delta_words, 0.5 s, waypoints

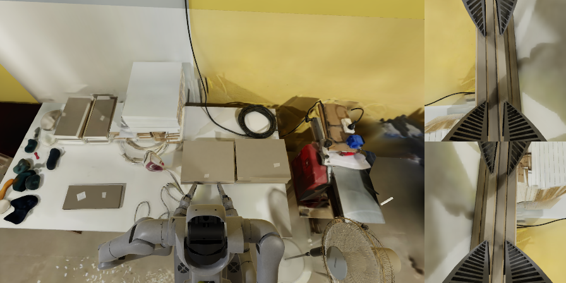R 55 1387 491, -28 21 94, -6 -98 20, 24. L -94 1387 494, 32 21 92, -7 98 -20, 25. Camera 1454, 1 86 50, 100 -1 0

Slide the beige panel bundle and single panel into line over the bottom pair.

R right 2 up 2 away 18 tipaway 0 open 1 L up 2 away 17 tipaway 0 open 1
